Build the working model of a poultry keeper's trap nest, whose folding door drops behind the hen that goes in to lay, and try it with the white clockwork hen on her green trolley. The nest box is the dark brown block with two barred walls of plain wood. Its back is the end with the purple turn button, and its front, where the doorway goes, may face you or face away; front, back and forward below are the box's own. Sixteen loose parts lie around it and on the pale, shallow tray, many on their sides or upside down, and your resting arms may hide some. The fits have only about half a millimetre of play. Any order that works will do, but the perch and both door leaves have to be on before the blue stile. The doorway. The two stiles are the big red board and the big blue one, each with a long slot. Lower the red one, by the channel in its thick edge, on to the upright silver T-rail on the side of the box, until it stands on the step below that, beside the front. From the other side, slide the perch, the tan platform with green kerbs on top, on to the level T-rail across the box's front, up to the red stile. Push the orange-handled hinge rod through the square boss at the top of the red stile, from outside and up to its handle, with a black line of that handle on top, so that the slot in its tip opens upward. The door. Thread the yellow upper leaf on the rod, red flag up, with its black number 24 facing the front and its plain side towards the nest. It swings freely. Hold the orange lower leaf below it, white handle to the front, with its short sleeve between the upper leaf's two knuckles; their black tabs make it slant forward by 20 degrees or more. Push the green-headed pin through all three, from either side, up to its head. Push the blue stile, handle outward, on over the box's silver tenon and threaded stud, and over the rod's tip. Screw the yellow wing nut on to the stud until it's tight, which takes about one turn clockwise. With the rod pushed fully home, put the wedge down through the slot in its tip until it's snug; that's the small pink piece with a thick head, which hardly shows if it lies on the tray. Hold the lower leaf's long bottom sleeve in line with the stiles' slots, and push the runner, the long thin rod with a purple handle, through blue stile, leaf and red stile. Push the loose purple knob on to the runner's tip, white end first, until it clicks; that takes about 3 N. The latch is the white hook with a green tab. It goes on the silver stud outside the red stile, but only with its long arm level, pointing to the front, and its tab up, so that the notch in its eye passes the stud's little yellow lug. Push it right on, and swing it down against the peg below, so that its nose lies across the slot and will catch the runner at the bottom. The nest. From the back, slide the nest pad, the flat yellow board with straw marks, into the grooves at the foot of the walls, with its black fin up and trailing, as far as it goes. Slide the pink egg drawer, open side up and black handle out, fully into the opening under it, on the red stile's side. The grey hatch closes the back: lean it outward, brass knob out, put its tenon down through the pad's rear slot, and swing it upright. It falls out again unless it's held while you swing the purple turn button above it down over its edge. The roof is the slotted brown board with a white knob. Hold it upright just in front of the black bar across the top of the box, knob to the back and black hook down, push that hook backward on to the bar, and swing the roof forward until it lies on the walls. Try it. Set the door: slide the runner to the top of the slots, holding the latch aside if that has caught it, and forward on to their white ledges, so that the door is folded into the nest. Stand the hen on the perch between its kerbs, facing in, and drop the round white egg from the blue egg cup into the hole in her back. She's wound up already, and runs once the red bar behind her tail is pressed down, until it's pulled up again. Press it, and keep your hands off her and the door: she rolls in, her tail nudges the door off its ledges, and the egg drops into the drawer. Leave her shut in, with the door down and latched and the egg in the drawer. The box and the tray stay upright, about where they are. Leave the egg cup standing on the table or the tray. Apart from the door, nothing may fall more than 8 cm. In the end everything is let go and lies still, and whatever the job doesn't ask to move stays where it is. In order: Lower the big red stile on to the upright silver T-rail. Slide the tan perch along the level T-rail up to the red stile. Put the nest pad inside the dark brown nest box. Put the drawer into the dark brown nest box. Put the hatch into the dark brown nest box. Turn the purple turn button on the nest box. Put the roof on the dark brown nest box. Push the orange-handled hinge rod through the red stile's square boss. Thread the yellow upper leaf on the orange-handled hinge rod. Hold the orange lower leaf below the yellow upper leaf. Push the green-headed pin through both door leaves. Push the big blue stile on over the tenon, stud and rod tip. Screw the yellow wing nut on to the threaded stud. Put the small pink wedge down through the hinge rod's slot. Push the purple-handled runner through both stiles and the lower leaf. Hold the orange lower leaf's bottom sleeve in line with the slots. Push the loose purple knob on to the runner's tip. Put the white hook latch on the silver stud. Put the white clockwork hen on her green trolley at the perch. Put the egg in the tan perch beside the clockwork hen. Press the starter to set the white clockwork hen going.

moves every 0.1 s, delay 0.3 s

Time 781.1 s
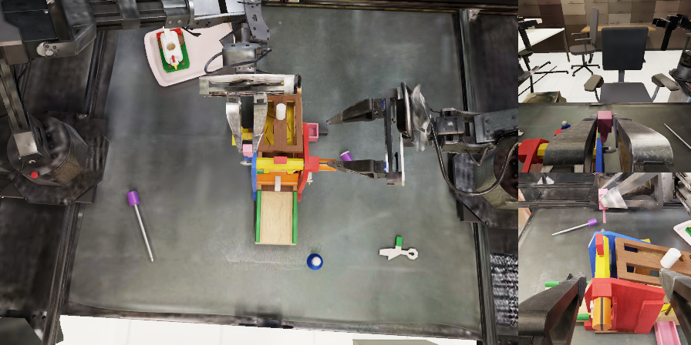C576 R526661303405531505504497600063 L494659298498528404600498497015

R489499501
R489499501
R490499501
R492497501
